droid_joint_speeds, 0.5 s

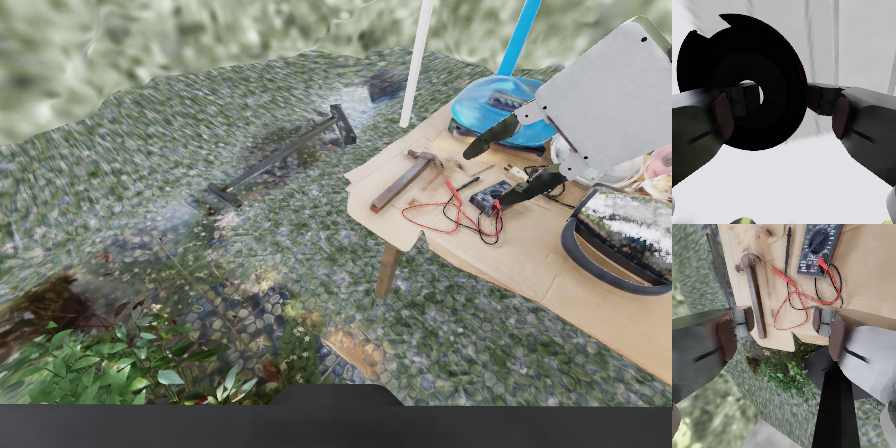R joints 66 58 99 92 -16 47 48, 519 -312 863, 35 30 -89, -68 -57 -46, 101. L joints 59 -32 52 -76 -25 132 104, -240 954 1344, -7 3 100, 86 -50 7, 62. Torso joints 27. Base. Head 0 50. Camera 62 -2 1249, 64 0 -77, 0 -100 0

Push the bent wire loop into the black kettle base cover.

[0.00, 0.00, 0.00, 0.00, 0.00, 0.00, 0.00, 0.00, 0.00, 0.00, 0.00, 0.00, 0.00, 0.00, 0.00, 0.40, 0.000, 0.048, 0.001, 0.000, 0.00, 0.00]
